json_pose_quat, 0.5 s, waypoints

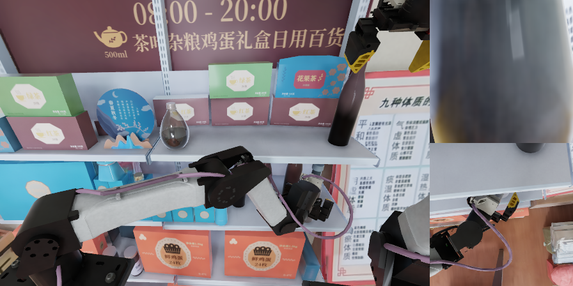R 279 -299 258, 46 -1 -89, -1 -100 0, 94. L 409 -283 -180, 82 -51 -25, -53 -85 -2, 94. Camera -152 -37 311, 87 13 -47, 13 -99 -3
{"right": {"position": [0.279, -0.299, 0.258], "rotation": [0.002, 0.972, -0.004, 0.236], "gripper": 0.094}, "left": {"position": [0.409, -0.283, -0.180], "rotation": [0.161, 0.759, -0.223, 0.590], "gripper": 0.094}}

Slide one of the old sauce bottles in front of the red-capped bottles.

{"right": {"position": [0.278, -0.299, 0.259]}, "left": {"position": [0.420, -0.290, -0.183], "rotation": [0.170, 0.755, -0.227, 0.591]}}
